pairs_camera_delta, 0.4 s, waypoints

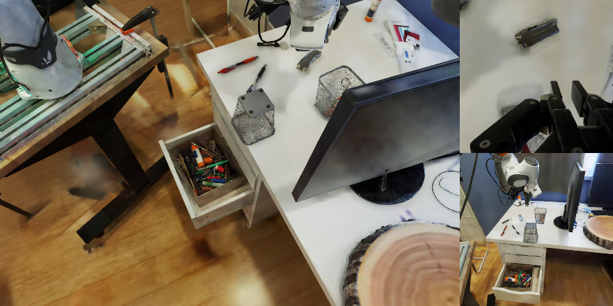R 223 -274 721, 35 5 94, 77 -58 -26, 20. Camera 681, 1 -46 -89

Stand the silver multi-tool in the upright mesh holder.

position x=-31 y=-25 z=+2 rotation rx=+17.1 ry=+3.9 rz=+25.6 grip=-1
